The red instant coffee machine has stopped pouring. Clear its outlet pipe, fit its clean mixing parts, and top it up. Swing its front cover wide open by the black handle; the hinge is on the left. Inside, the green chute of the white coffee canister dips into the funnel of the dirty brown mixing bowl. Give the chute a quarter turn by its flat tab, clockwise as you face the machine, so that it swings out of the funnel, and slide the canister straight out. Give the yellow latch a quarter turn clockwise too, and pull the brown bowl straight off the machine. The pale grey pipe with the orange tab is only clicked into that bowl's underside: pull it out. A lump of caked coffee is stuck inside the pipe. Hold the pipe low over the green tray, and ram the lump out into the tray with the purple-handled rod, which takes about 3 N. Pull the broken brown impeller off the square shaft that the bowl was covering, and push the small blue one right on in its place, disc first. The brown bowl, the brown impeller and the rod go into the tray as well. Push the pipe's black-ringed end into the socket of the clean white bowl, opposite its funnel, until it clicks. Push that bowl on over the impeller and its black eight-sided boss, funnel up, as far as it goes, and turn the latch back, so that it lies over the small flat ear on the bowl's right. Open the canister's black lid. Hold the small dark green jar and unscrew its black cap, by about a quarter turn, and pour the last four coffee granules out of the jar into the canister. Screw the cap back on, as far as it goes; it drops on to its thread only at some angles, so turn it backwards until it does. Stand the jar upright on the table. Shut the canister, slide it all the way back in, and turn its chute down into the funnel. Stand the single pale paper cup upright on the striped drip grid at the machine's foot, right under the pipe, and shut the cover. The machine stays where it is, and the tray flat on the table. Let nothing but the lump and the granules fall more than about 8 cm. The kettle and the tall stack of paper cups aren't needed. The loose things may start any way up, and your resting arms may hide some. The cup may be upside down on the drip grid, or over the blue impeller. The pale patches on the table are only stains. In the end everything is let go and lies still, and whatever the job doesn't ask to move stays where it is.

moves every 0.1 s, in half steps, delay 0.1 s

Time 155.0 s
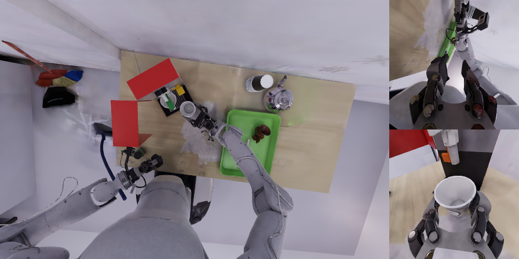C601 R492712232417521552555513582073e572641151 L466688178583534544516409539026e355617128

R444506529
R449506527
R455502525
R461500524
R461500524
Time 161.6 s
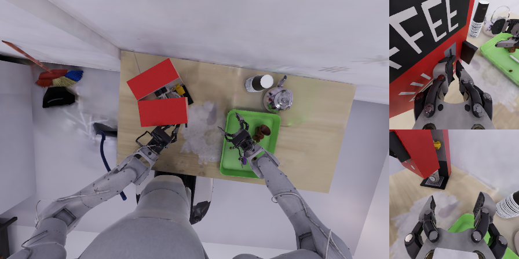C601 R537687222438526574577501564090e600612128 L489677223562534570575501434000e382643137

L532498560499464498500
L517500543499476498500
L509500531499486498500
L499500517500494500500
L498500509
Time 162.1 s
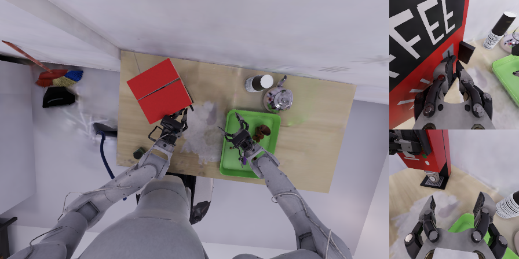C601 R537687222438526574577501564090e600612128 L495677235545534583588500452000e399649138

hold
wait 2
L498500507
L495500510
L494500508
L493502506
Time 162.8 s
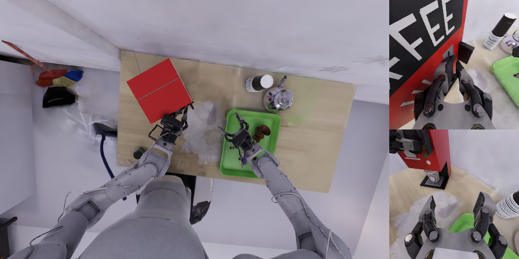C601 R537687222438526574577501564090e600612128 L495676236545533583588500452000e400649139

L493502506
L493502506
L493502506
L493502506
L493502506
L493502506
L493502506
L493502506
L493502506
L493502506
L493502506
L487500491
L481498478
L472496452499508502500
L468492432498520501500
L457494415498526501500
